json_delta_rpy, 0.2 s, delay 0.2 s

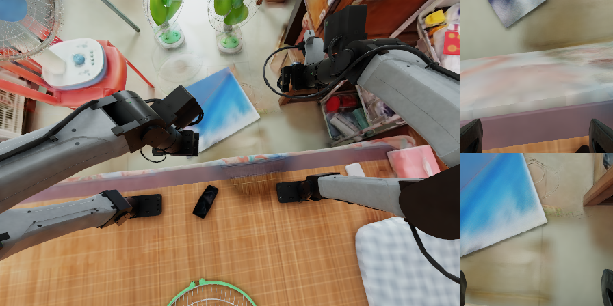R 355 -269 478, 46 10 -88, 9 -99 -7, 98. L 167 104 443, 4 -5 -100, -10 -99 4, 76. Camera 42 -13 920, 20 -6 -98, -9 -100 4

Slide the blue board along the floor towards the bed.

{"right": {"position": {"x": 11.1, "y": 8.3, "z": -23.7}, "rotation": {"roll": 0.5, "pitch": -0.1, "yaw": 0.8}}, "left": {"position": {"x": 25.7, "y": 9.9, "z": -9.5}, "rotation": {"roll": -1.1, "pitch": -0.1, "yaw": 4.9}, "grip": 0.78}}
